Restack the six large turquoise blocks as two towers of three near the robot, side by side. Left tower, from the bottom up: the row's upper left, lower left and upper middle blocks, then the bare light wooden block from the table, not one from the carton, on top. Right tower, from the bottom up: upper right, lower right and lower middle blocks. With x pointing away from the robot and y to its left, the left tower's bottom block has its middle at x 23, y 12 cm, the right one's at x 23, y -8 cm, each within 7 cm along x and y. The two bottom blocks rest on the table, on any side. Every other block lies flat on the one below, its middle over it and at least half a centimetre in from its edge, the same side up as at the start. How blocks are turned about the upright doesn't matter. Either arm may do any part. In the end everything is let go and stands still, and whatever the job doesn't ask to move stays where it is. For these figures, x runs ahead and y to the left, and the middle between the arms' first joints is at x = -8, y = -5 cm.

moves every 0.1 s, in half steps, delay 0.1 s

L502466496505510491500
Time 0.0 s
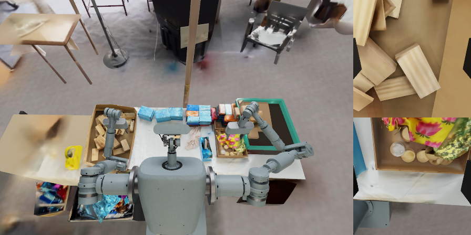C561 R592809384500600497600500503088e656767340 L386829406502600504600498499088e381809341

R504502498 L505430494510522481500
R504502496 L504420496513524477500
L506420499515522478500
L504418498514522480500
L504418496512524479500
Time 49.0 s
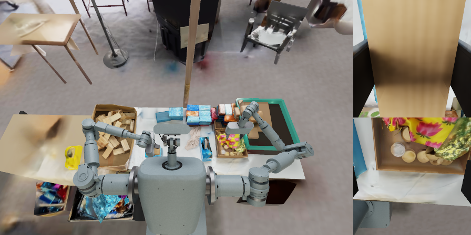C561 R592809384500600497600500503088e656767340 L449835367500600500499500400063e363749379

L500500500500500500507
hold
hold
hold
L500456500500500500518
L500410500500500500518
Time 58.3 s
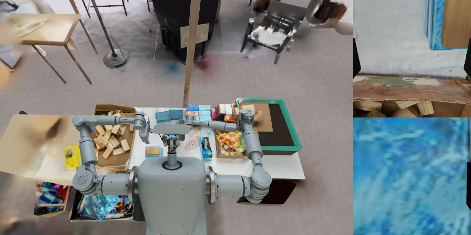C561 R487851404466590527501472596081e598757379 L442810386500600501499501400089e356736379

R529526368492498503500e529494497
R533522375489498505500e527494497
R533516389489498505500e525492497
R531512409490498503500e518494498
R524508432492500501500e512496499
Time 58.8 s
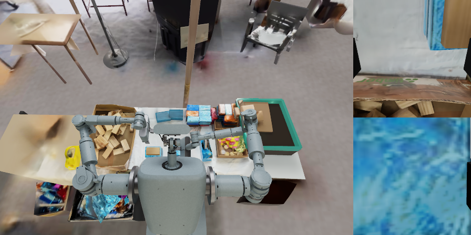C561 R495856372462591518501481598081e605756379 L442810386500600501499501400089e356736379

R515504461e506498499
R506502487e502500500
hold
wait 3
R500512498
R500524498498500500500
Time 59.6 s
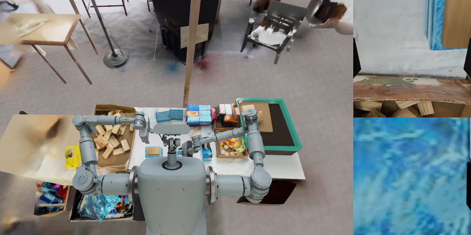C561 R497857368462591517501482598081e606756378 L442810386500600501499501400089e356736379

R500518498
R500510498
R500510500
R500506500500498500514
R500502498500498500508
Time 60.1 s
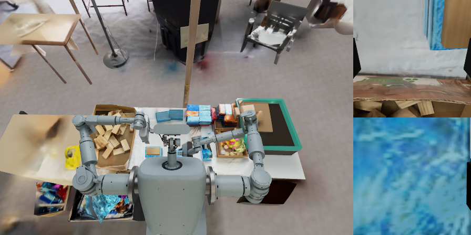C561 R497860367462591516501483599087e606757378 L442810386500600501499501400089e356736379

hold
hold
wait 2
R515468496
R527436489
R516432516
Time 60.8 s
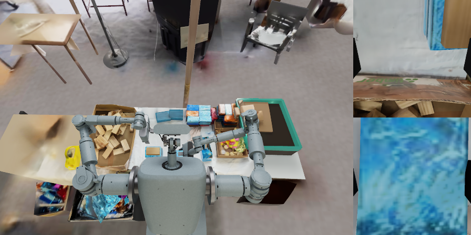C561 R500853366462591515500484599089e608753379 L442810386500600501499501400089e356736379

R501438546
R498464532
R501492510
hold
hold
